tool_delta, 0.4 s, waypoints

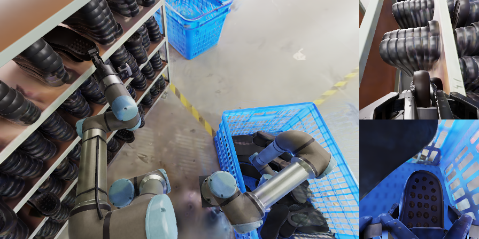R 444 1378 8, -20 75 -63, -97 -26 0, 88. L -346 509 564, -53 0 85, 0 100 0, 29. Camera 1452, -2 88 47, 100 2 0

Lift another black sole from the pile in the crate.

R500508500500500500500 L500500500500500500490
